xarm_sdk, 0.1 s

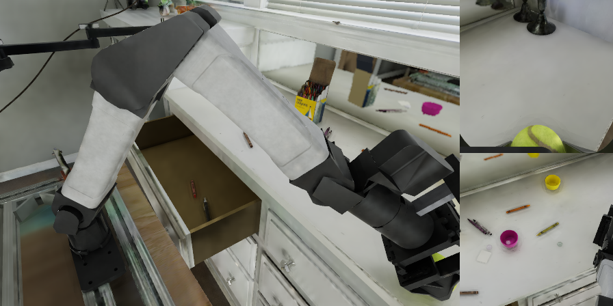R 405 -400 29, 56 -65 -52, -76 -65 0, 59. Camera 30 -409 400, 48 68 -56, 82 -58 0
arm.set_servo_cartesian([405.3, -399.8, 29.1, 179.6, -58.8, -49.0])
arm.set_gripper_position(676)

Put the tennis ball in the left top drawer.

arm.set_servo_cartesian([405.4, -398.1, 40.2, 179.6, -58.8, -49.0])
arm.set_gripper_position(208)
